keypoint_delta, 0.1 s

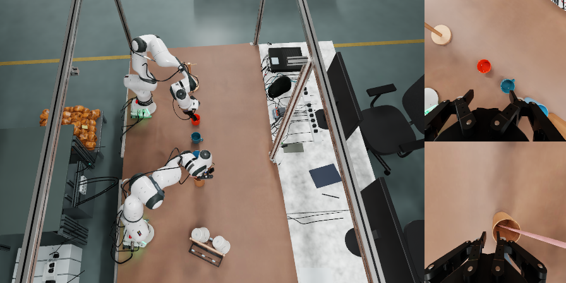R -58 2130 833, -3 100 1, -99 -3 -11, 30. L -163 2026 1254, 13 98 12, 67 0 -74, 89. Camera 2271, 0 89 46, 100 0 0

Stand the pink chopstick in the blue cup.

R484470492494499506506499492 L500500500503500497497500504
